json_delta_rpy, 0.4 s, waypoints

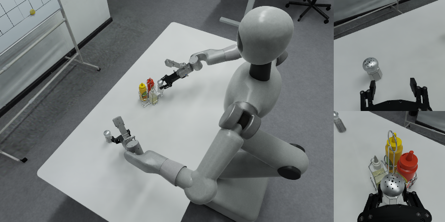R 525 -76 115, 62 61 -50, 70 -71 0, 36. L 546 345 103, 73 -36 -58, -44 -90 0, 69. Camera 3 788 1232, 28 -51 -81, -87 -49 0

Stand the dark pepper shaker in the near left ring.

{"right": {"position": {"x": 0.2, "y": 0.4, "z": 1.0}, "grip": 0.31}, "left": {"position": {"x": 16.7, "y": 49.3, "z": -3.2}, "rotation": {"roll": 0.5, "pitch": 0.2, "yaw": 0.1}, "grip": 0.99}}
